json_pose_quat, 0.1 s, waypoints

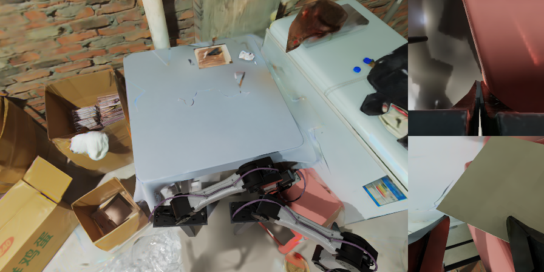R -58 -532 483, 63 -70 -33, -24 22 -94, 66. L 159 -329 433, 23 -53 -81, -93 -36 -2, 0. Camera -160 48 1639, 48 -1 -88, -5 -100 -2
{"right": {"position": [-0.058, -0.532, 0.483], "rotation": [0.200, -0.306, 0.756, -0.543], "gripper": 0.066}, "left": {"position": [0.159, -0.329, 0.433], "rotation": [0.164, 0.785, -0.539, 0.257], "gripper": 0.000}}

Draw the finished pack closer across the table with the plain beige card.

{"right": {"position": [-0.043, -0.531, 0.483], "rotation": [0.233, -0.306, 0.742, -0.549]}, "left": {"position": [0.159, -0.334, 0.437], "rotation": [0.173, 0.780, -0.542, 0.261]}}
